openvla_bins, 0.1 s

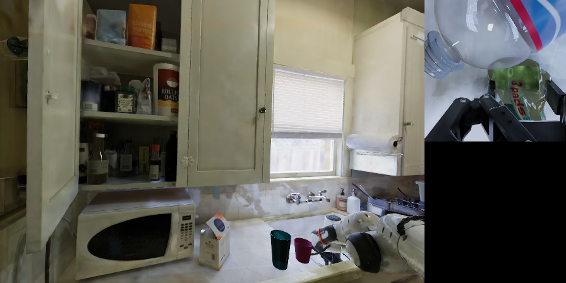R 695 739 983, 13 97 20, -41 -13 90, 60. Camera 743, 3 -100 -1

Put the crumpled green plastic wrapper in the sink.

128 128 128 128 128 128 62
